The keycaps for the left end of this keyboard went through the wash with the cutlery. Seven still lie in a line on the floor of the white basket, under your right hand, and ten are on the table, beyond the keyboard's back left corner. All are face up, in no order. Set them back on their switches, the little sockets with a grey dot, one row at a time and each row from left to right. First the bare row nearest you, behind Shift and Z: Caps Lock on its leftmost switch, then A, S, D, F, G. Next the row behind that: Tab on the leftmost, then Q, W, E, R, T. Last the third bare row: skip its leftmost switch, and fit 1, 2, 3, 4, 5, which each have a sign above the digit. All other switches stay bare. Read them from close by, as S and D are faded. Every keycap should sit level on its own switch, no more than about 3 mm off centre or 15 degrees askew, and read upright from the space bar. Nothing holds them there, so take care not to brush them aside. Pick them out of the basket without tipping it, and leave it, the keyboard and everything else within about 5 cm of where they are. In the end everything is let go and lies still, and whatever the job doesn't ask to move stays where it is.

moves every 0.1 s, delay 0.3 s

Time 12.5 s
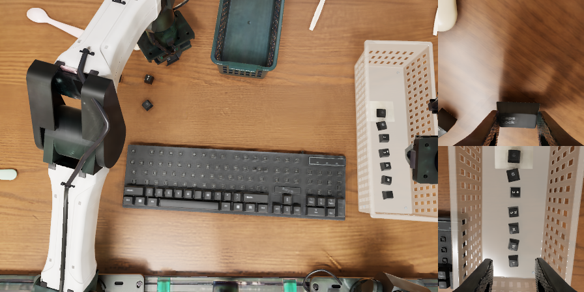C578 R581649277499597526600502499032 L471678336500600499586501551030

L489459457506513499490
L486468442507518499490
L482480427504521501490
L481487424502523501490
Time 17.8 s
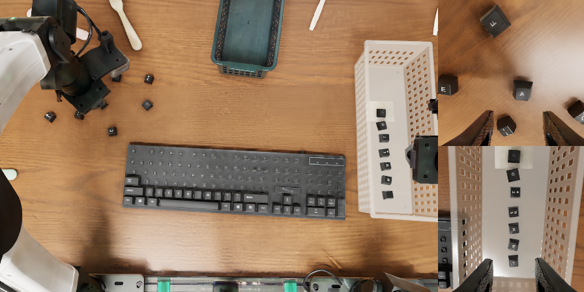C578 R581649277499597526600502499032 L435671311498600504566504425039

L500505504499502498500
L500505504499502498500
L501504504
L501501504
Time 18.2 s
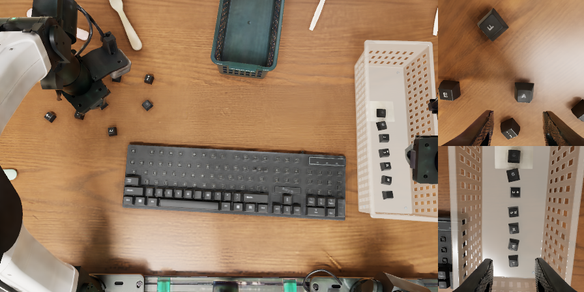C578 R581649277499597526600502499032 L435672312498600504564504423039

L502499503
hold
hold
hold
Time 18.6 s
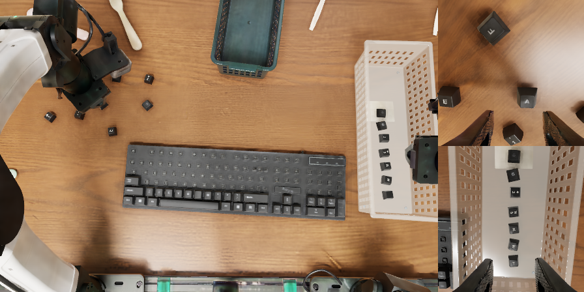C578 R581649277499597526600502499032 L435672313499600503563503422039

hold
L500504498499500500493
L501507498498500500493
L501511496496500499500
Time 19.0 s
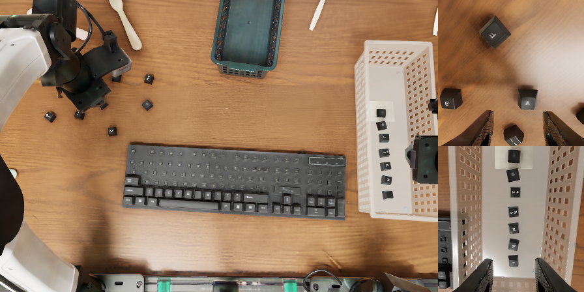C578 R581649277499597526600502499032 L435672313500600504563503422039

L502513496496500499500
L502511497497500500500
L502508497497500500500
L502504498
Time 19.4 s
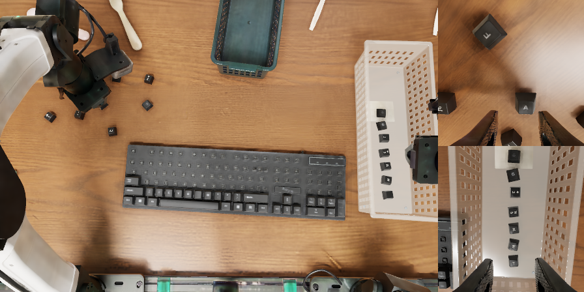C578 R581649277499597526600502499032 L435675312501600500563500422033

L501502499
hold
hold
hold
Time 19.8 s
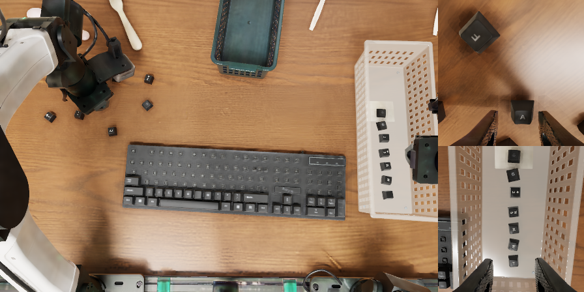C578 R581649277499597526600502499032 L435677312501600498563498422033

L501500500500500500477
L501500500500500500477
L501500500500500500489
hold
hold
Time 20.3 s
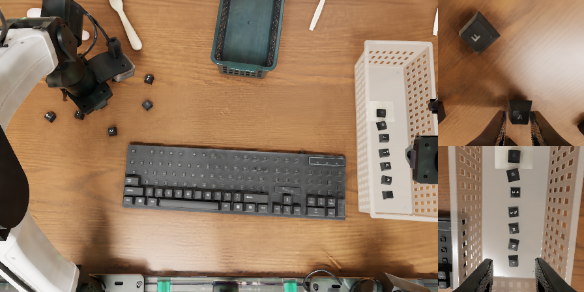C578 R581649277499597526600502499032 L435677312501600498563498422014

hold
R500501509498501500500 L501490503504500500505
R500502517497501500500 L500480506507500501500
R501505533494502500500 L508470495506495500500
R500507544492503499500 L515460485506490500500
R501513558491504499500 L530464466505480499500
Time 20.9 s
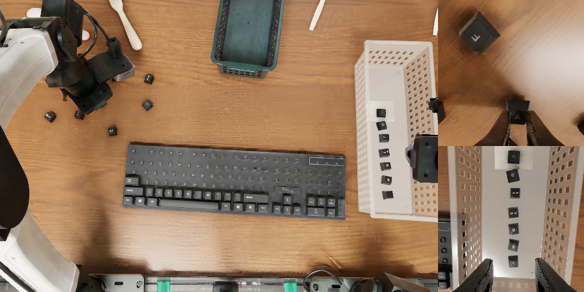C578 R581649280498597524600502499032 L435677312501600499563499423014

R502518564490505499500 L543474450503473498500
R501533550490505499500 L549485440501467497500
R500546533490505498500 L548489438501462496500
R499548513490505498500 L543493442502459496500
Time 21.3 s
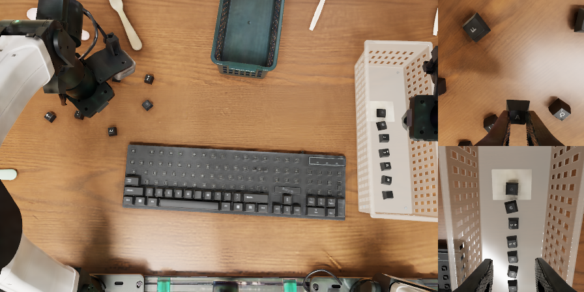C578 R582652297497599516600503497032 L443667304501600503572502431014

R499543507492504498500 L538496446503458496500
R499530504495503498500 L527503455502461496500
R498523502496502498500 L517510461502464496500
R497515500497501498500 L506512473501471498500
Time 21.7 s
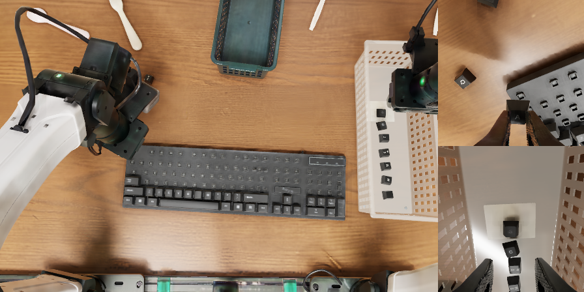C578 R583667304498600505600503492032 L458665284502600504590500456014

R496511499 L501511480501478498500
R496508499 L499506490502486499500
R496508499 L499502494502492500500
R496508499 L500499496502496500500
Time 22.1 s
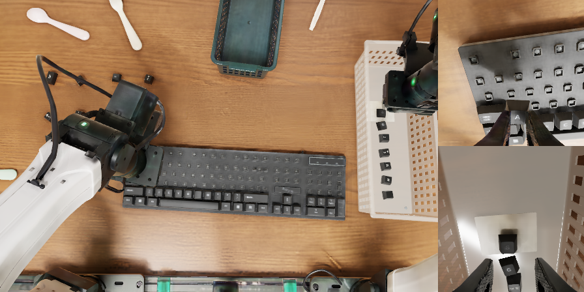C578 R583671305499600504599502490032 L462669274503600505599497485014

R497508499 L499499497502497500500
R497507498 L499499497
R499505497 L499499497
R499503498 L499500498
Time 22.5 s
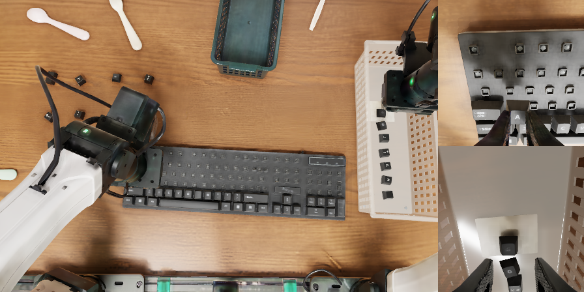C578 R583671305499600503600501490032 L462669273503600505599497490014

R499503498
R499503497
R500502497
R500501498
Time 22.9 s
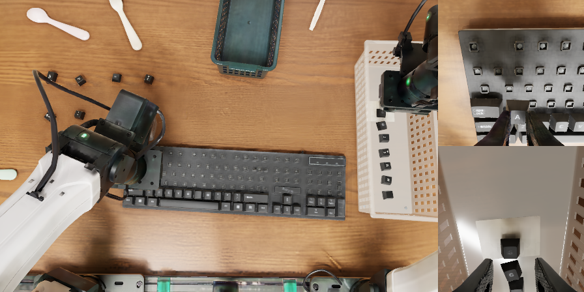C578 R582672305500600503600500490032 L462669273504600507600497491014

hold
hold
R500503499 L499503498
R499506498498500501500 L499505496
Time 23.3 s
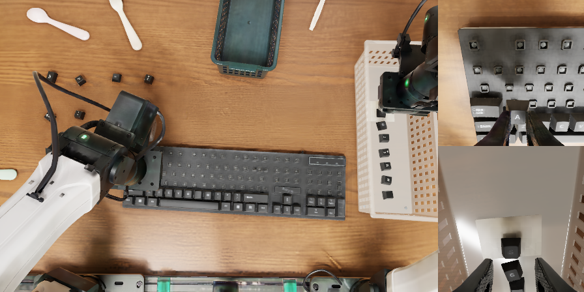C578 R582672305500600502600500490032 L462669273504600507600497491014

R499511498496500501500 L498509493
R499514498496500501500 L498511491
R499511499497500501500 L497509492
R499506501498500501500 L497507493
R500502502 L498503498
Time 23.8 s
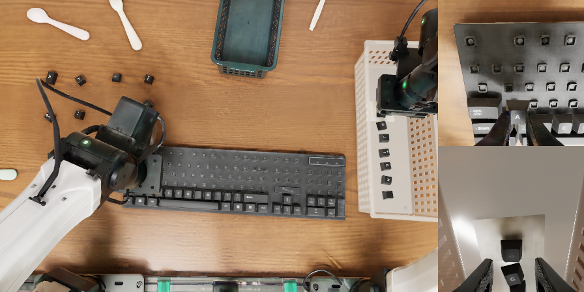C578 R582676303499600498600501490032 L462671271504600507600496491014

R500500504 L499502499
R500497505
R500496505
R500496505
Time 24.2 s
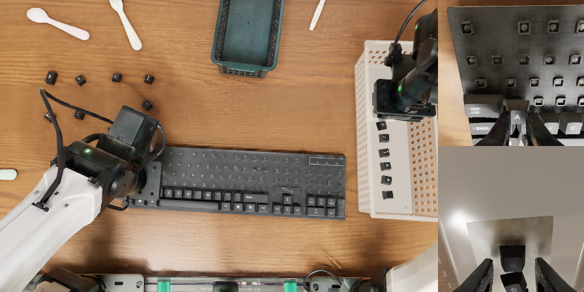C578 R582679302498600495600501490032 L461673269504600507600496491014

R500496505
R500496505
R501496506
R501497504
R500498503
hold
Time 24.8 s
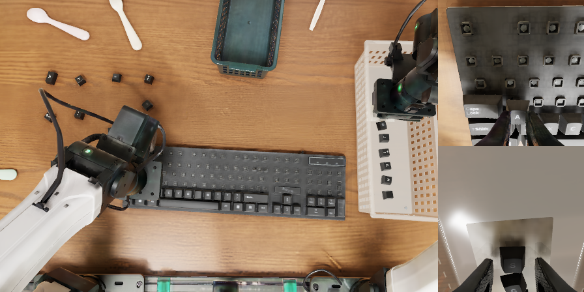C578 R582678303499600496600501490032 L461673269504600507600497491013

hold
hold
hold
hold
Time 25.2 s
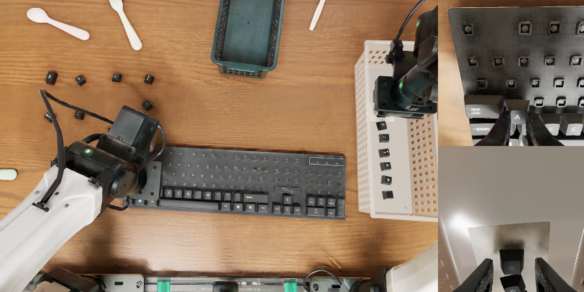C578 R582678304499600497600501490032 L461673269504600507600497491013

R500500500500500500477 L500500500500500500514
R500500500500500500477
R500500500500500500490 L500500500500500500496
R500500500500500500495 L500500500500500500490
R500500500500500500495
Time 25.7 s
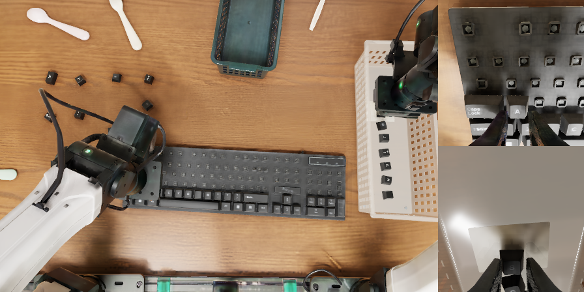C578 R582678304499600497600501490014 L461673269504600507600497491026

R500500500500500500495
R500500500500500500504
hold
hold
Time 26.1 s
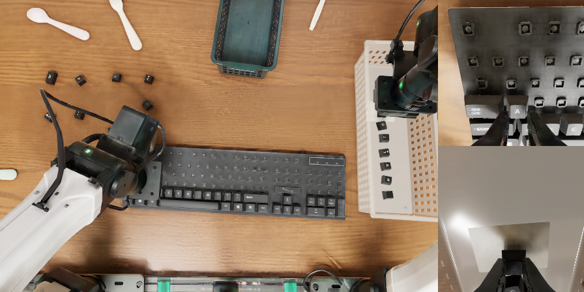C578 R582678304499600497600501490014 L461673269504600507600497491016

hold
R501491503503500499500 L502490504505500498500
R501481506506500499500 L504480509510500496500
R501462506506500499500 L496472519509505497500
R501444506506500499500 L487470526504510500500
R494424507508500499500 L474478544500520503500
R486414506509501499500 L466486560500528504500
R461432498508501500500 L460495563498535505500
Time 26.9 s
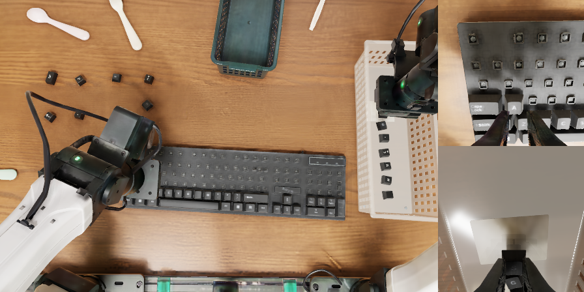C578 R582669303499600495600501490014 L459666275505599513599496488016

R441454493508501500500 L459498561497539505500
R426478483504502501500 L462498559497542503500
R423493476502504502500 L464498557497542503500
R425504471500507502500 L470499548498538502500
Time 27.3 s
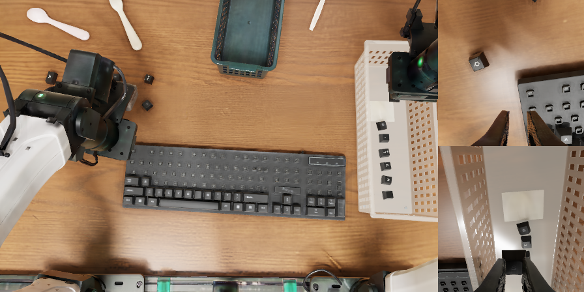C578 R568649304499600503600501494014 L446665295502600509593502463016

R426508471500508501500 L475499541498534501500
R427510474501509501500 L482498528498527500500
R428511474502509502500 L486499521499520500500
R430514474501509501500 L491499511500513499500
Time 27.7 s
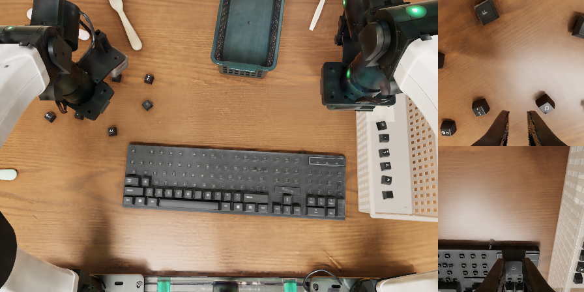C578 R543650298498600502600502496014 L437665309501600505577503437016

R431518474500509500500 L494499507500508499500
R431522476499509499500 L496499504499504499500
R429518481500509500500 L496498504
R427513485502509501500 L496499504
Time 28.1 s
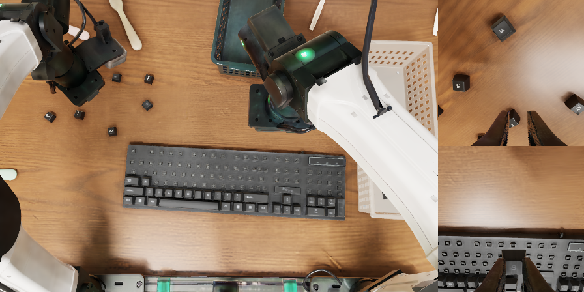C578 R516654290496600504600504496014 L435665313500600504567503425016

R426513486503508501500 L496499504
R431515485503508501500 L497500503
R438516483502507501500 L498500501
R455517483502507500500
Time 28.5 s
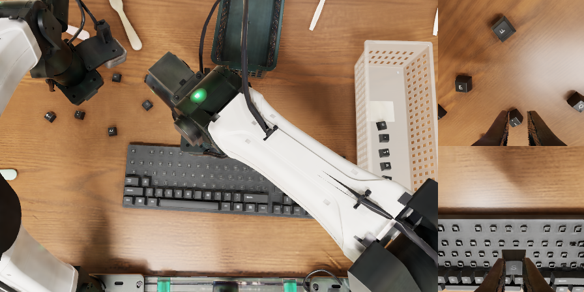C578 R486661282496600503600504493014 L434665314500600504565503424016

R467518483502506500500
R482515487502505500500
R489512492502504500500 L502500500
R497507498502504500500
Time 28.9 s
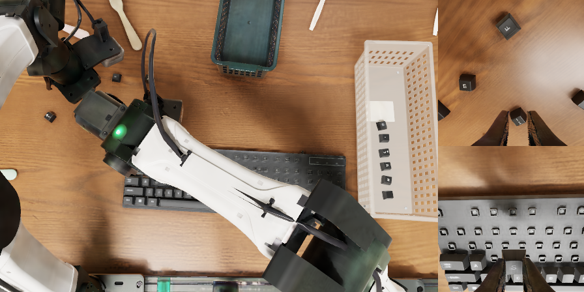C578 R471667276496600503599505491014 L434665314500600504565502424016

R501505501502503499500
R503505502
R504505501
R504505501
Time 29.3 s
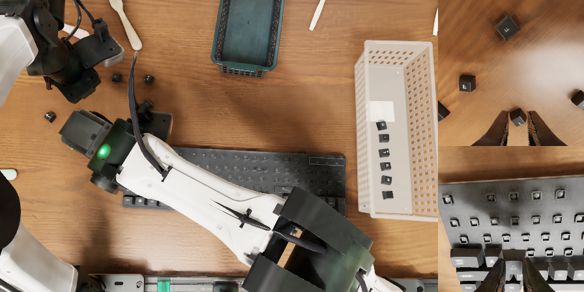C578 R467668274494600505599507488014 L434665314501600504565502424016

R504505501
R504505500
R505505499
R504504498
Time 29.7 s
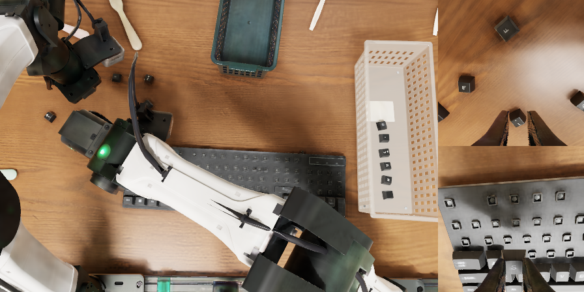C578 R467668274494600506599507487014 L434665314501600504565502424016

R502503499
hold
hold
hold
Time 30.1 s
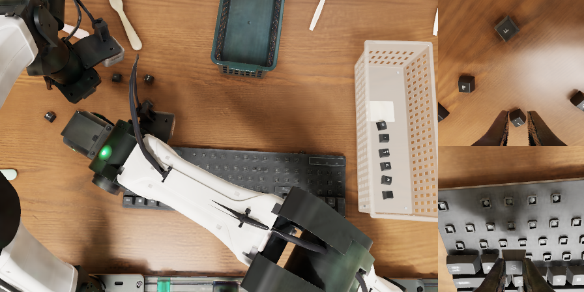C578 R468669274496600506599505487014 L434665314501600504565502424016

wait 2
R500503498499498499500
R499506496499496498500
R498509493498495497500
R496510490498494497500
R494507490499495499500
R493503490500496500500
R494499492
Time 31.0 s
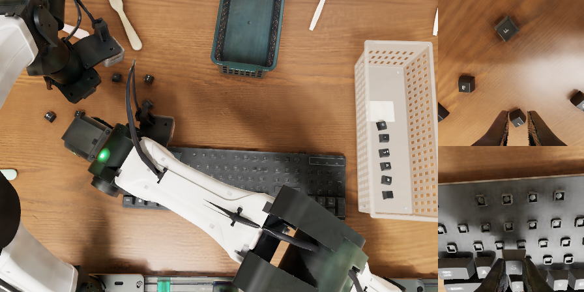C578 R468673272499600504599502489014 L434665314501600504565502424016

R496499494
R497499498
hold
hold
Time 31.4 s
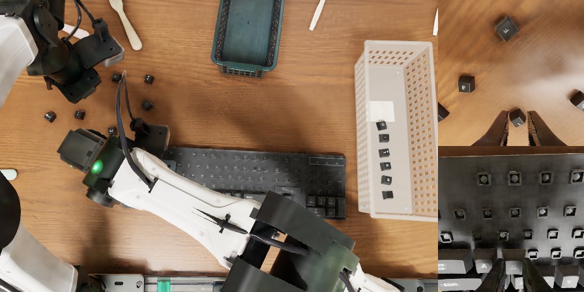C578 R467675269500600504600501493014 L434665314501600504565502424016

R499498501
R499498501
R499498501
R499498501
R499498501
R499498501
R499498501
R499498501
R499498501
hold
hold
hold
hold
hold
R499498500
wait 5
R499499500500500501514 L500500500500500500515
L500500500500500500515
R499499500500500500496 L500500500500500500508
R499499500500500500490
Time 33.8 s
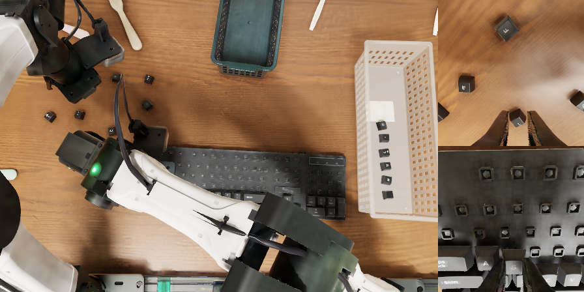C578 R467675269500600504600501493023 L434665314501600503565502424027

hold
hold
hold
hold
